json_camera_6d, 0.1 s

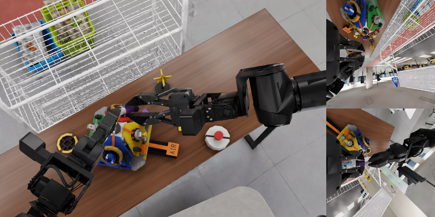R -83 3 849, -93 5 37, -16 -95 -28, 21. L -117 14 837, 39 -64 66, 32 -57 -75, 16. Camera 1089, 0 -36 -93
{"right": {"position": [-0.083, 0.003, 0.849], "rotation": [-0.336, 0.314, -0.888, -0.159, -0.948, -0.276], "gripper": 0.021}, "left": {"position": [-0.117, 0.014, 0.837], "rotation": [-0.860, -0.510, 0.020, 0.323, -0.574, -0.752], "gripper": 0.016}}

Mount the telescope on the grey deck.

{"right": {"position": [-0.083, 0.003, 0.849], "rotation": [-0.338, 0.315, -0.887, -0.161, -0.948, -0.275], "gripper": 0.006}, "left": {"position": [-0.116, 0.015, 0.837], "rotation": [-0.859, -0.511, 0.019, 0.325, -0.574, -0.752], "gripper": 0.000}}
